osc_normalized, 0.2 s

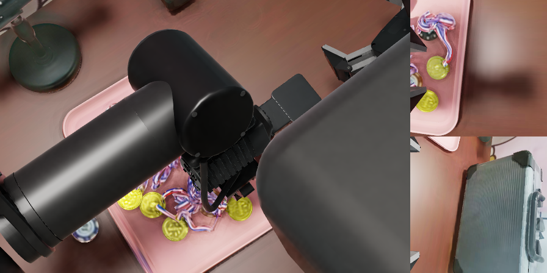R 260 -224 148, 80 15 -58, 17 -99 -1, 107. L 205 14 59, -1 -1 -100, -100 -1 1, 43. Camera 132 101 946, 14 -11 -98, -60 -80 0

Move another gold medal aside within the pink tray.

[0.000, 0.000, 0.000, 0.000, 0.000, 0.000, -1.00, 0.001, -0.022, 0.005, 0.007, -0.005, 0.018, 0.19]
